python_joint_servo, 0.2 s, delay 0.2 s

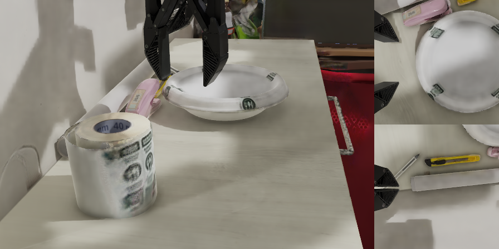R joints -68 -51 69 -110 1 55 49, 591 -193 88, 53 17 -83, 85 -12 51, 2. L joints -76 39 -74 -101 -19 41 -97, 492 154 91, 0 0 -100, -95 31 0, 65. Camera 367 759 286, 19 -90 -40, -98 -19 -3
right.servo_j([-1.183, -0.886, 1.208, -1.928, 0.021, 0.963, 0.852])
right.gripper.move(0.002)
left.servo_j([-1.331, 0.688, -1.300, -1.770, -0.323, 0.715, -1.694])
left.gripper.move(0.065)

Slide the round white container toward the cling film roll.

right.servo_j([-1.171, -0.885, 1.209, -1.919, 0.021, 0.955, 0.838])
right.gripper.move(0.001)
left.servo_j([-1.364, 0.695, -1.358, -1.760, -0.268, 0.713, -1.640])
